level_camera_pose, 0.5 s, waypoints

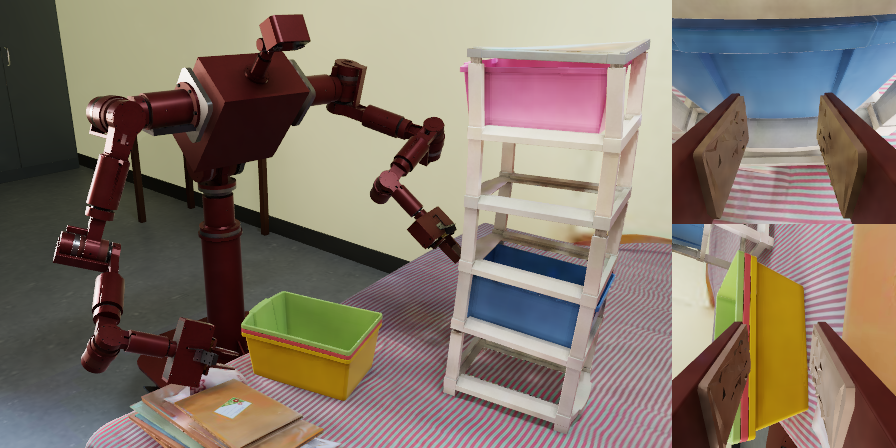R -247 795 1248, 81 44 38, -25 85 -46, 26. L 332 657 1550, 66 62 -43, -54 0 -84, 31. Camera 1000, 0 34 94, 100 0 0
R438699562581544538475585454026 L583664637566562457446500416031

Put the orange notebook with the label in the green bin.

R407714543586550505458577452026 L583664637566562457446500416030
